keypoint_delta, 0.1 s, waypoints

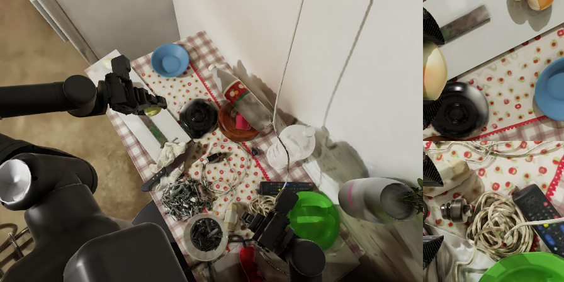R 146 956 -28, -4 100 5, 81 6 -59, 64. L -206 907 374, 25 95 19, 94 -28 20, 65. Camera 1063, 0 96 27, 100 0 0

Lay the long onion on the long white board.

R502500501505501497498499502 L489511519423516521496481536
